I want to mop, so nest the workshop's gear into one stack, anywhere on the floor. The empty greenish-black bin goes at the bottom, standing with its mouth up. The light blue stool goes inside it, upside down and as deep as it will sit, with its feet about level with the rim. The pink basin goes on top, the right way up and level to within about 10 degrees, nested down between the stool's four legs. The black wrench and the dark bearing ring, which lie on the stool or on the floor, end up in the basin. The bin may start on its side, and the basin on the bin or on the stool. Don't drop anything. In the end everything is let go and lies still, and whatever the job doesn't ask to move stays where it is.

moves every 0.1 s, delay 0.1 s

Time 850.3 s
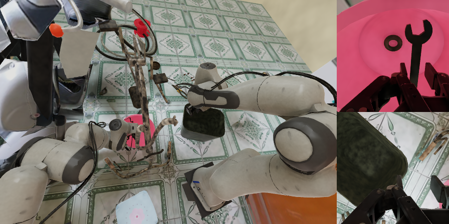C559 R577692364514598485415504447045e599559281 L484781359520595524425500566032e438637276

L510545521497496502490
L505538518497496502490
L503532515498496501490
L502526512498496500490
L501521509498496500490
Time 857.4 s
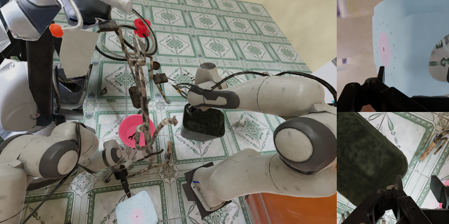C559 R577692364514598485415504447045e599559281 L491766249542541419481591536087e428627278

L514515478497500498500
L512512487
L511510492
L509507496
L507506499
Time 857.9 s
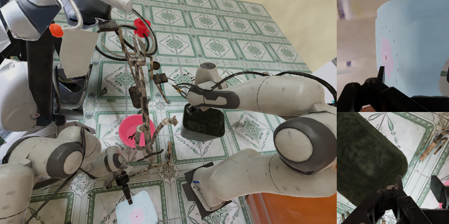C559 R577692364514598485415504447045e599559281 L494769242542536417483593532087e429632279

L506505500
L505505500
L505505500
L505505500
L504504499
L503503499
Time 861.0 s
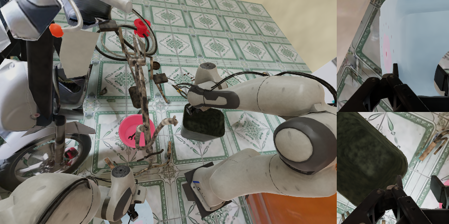C559 R577692364514598485415504447045e599559281 L498733229507592461439535571053e444574233

L549512477526491512490
L558513480522490509490
L568512482520489508490
L580512484521488510490
L588513484522487514490
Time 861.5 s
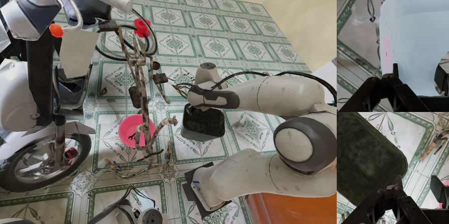C559 R577692364514598485415504447045e599559281 L517737218494599489427503568053e461577213

L583519488524488514490
L577525493525489513490
L555532500520493509490
L537535506515495506490
L521532510509498503490
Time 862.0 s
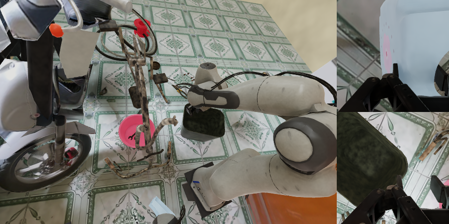C559 R577692364514598485415504447045e599559281 L540744211479597511421477556053e477590196

L513526512506499502490
L509516510504500501490
L509509507503501500490
L508502504
L507498503
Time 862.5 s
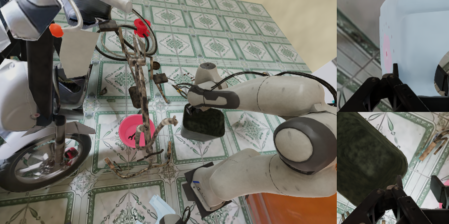C559 R577692364514598485415504447045e599559281 L541753213476596513420473554053e483599194

L506496503
L505497503
L505497503
L504497502
L503498501
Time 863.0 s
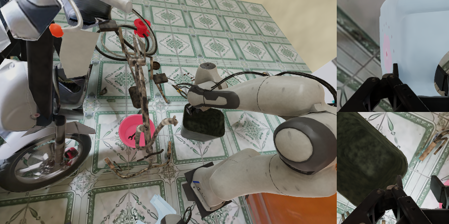C559 R577692364514598485415504447045e599559281 L543752213477596515421473554053e483599194

hold
hold
hold
hold
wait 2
L500499500500500500524
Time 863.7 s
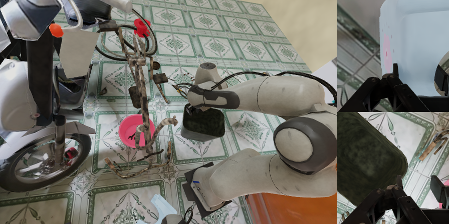C559 R577692364514598485415504447045e599559281 L543752214477596515421472554053e483599194

L500499500500500500524
L500499500500500500524
L499499500500500500518
R497491489500500499494 L500487498500500500509
R494483478500501499494 L503474496
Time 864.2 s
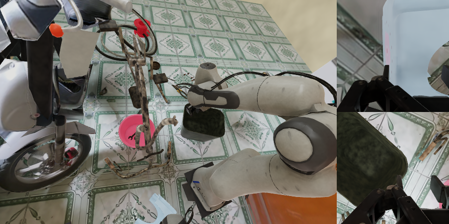C559 R577692364514598485416504447044e601560278 L543752214477596516421472554076e482597193

R490468459 L498451495500499500500
R487456445500503498500 L493432496501498500500
R486446433501502499500 L471425503501496500500
R485442426503500499500 L449425510500494500500
R484442421504497501500 L427435517499492500500
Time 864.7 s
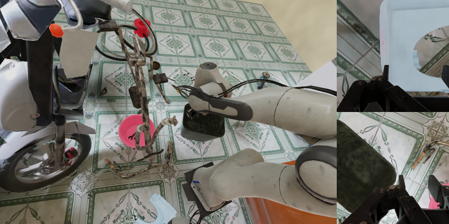C559 R573678347517597483416505447039e610562262 L542731215476596517419470551076e473586194

R483444418505495502500 L415444522498491500500
R482447415505491504500 L409453526496490499500
R483450414505487504500 L408458527495489499500
R485455413505481505500 L410462530494488498500
R487458412504476506500 L412464532493487497500
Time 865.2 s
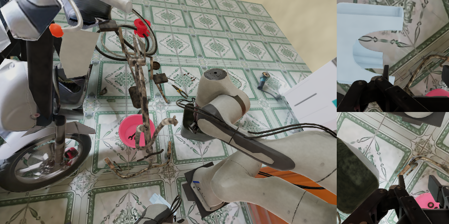C559 R567658317518598489424507436039e632578237 L514715228471595512414469540076e451569201

R490465410502468507500 L415467534492485497500
R493470408500461508500 L417468535492485496500
R497480411495455507500 L419470535491485495500
R500489414491450505500 L421471535491485494500
R501501424485449500500 L422473534491484492500
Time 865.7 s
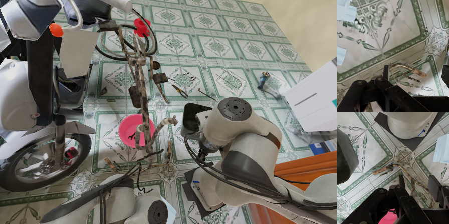C559 R564647285515599496461502408039e655598236 L483705246470595499407471521076e425561208

R500509431481449494500 L424473534491484491500
R499519438477452486500 L425474533492484489500
R498526442475454478500 L427474532493484488500
R495534446475460470500 L428475531495483487500
R491540449477464465500 L429475531497483486500
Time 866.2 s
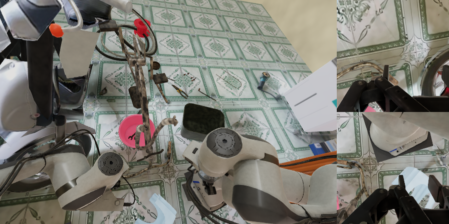C559 R566655264531594486517480404039e657593253 L453696262478596483403478499076e400561206

R486545454479475461500 L429475530500483485500
R484547458482483459500 L430474530501484485500
R480548461487492458500 L433475528503485485500
R477550462491498457500 L437475527505486486500
R475557462499504456500 L450477524506489488500
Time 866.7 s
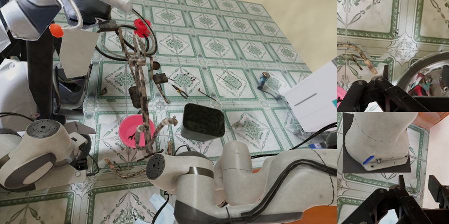C559 R564673253567572482524457413039e620566264 L424688275497598480404491474076e383565194

R473564462506508456500 L461480520506491490500
R470573460519511458500 L479486513504496493500
R469579460529512460500 L491491508503500496500
R467577462540509468500 L499494505502502498500
R465573464547505475500 L501495504502502498500
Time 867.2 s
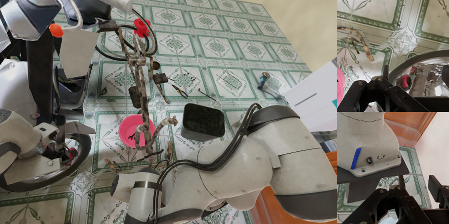C559 R555693243588545484495476403039e567566269 L414685279506598483406499465076e378568186

R459563467551502484500 L501496504502502499500
R454552470554501491500 L501496504502502499500
R449543476555504494500 L501496504502502499500
R447537481555508495500 L501496504
R445535488554514494500 L501497502
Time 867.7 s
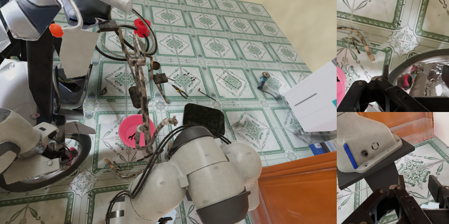C559 R541711232593537504488540409039e536587263 L414684280506599484406500466076e378568186

R444536492553518493500
R443537496550524492500
R443538496547529491500
R443540494544533489500
R444541493541536487500 Le496502501
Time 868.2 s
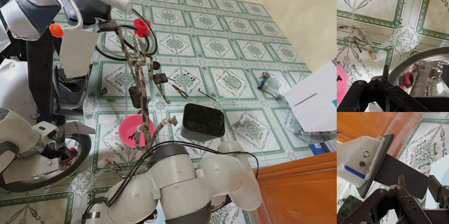C559 R521721233595531495470584455039e525606259 L414683280506599485406501467076e378568185

R446544489539537484500 Le496502501
R448547487536538482500
R459550480531537480500 L501502499
R469551475527536478500 L501502499
R487546472519530479500 L502502499
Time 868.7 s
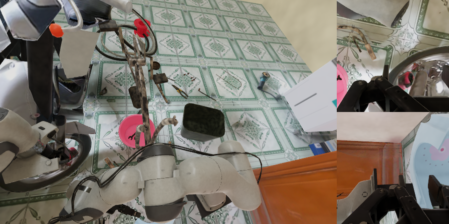C559 R504735229588524460478597511039e517625264 L413683280506599485406501467076e378569185

R500540470514525481500 L502501499
R504529477508515487500 L503500500
R503520483505508492500 L502500500
R501513489504503496500
R499510491503502497500
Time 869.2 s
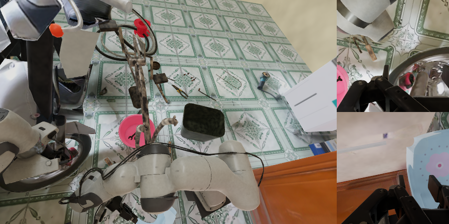C559 R504742224582516445497597523039e515635267 L414683280506599485406501467076e377569186

R499509492502502498500
R500509492
R502510493
R502509495
R502507497
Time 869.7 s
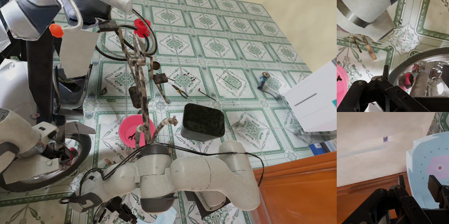C559 R503744222581515443499597524039e515636267 L414683280506599485406501467076e377569186

R500504499
hold
R499499501
R499498501
R500498501
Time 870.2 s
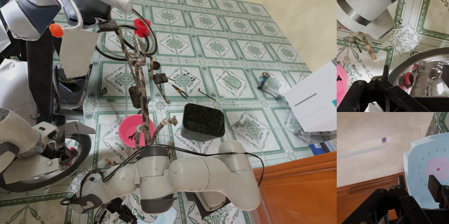C559 R503745221581516443499597525039e515638266 L414683280506599485406501467076e377569186

R501498501
R501498501
R501498501
R501498501
R501498501
R501498501
R507498493500498500500
R513499484501497500500
R520500479501497500500
R525501477501497500500
R527502478
R527501481
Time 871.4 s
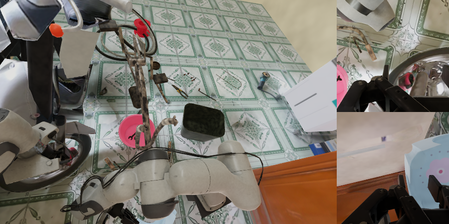C559 R509746216583515447499597525039e516637263 L414683280506599485406501467076e377569186

R523500486
R519498489
R515497492
R512497494499501503500
R509497495498500503500
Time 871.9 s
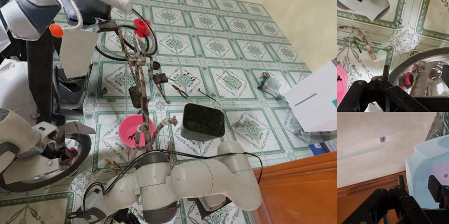C559 R514748212583515447500596527039e516635260 L414683280506599485406501467076e377569186

R506497496498500503500
R505497497498500503500
R504497497499500503500
R504498497
R504497497
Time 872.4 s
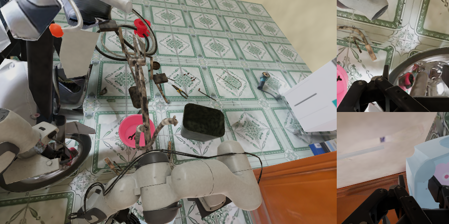C559 R515747211583516446498597526039e516633260 L414683280506599485406501467076e377569186

R503497498
R502499500
hold
hold
hold
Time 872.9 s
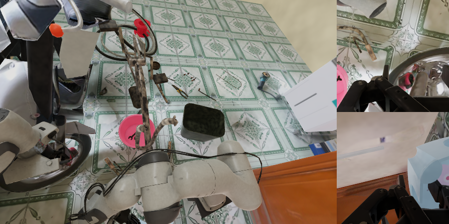C559 R516746211583517446497597526039e517631260 L414683280506599485406501467076e377569186

hold
hold
R499501501500500500461
R499500501500500500461
R499500501500500500463
R499500501500500500472
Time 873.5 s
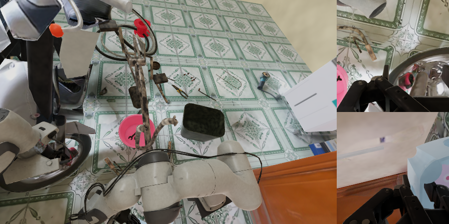C559 R516747211583517446497597526018e517631260 L414683280506599485406501467076e377569186

R499500501500500499481
R499500501500500499486
R500487500499499500486
R500473500499499500487
R507451500498494504490
R514430499496489509490
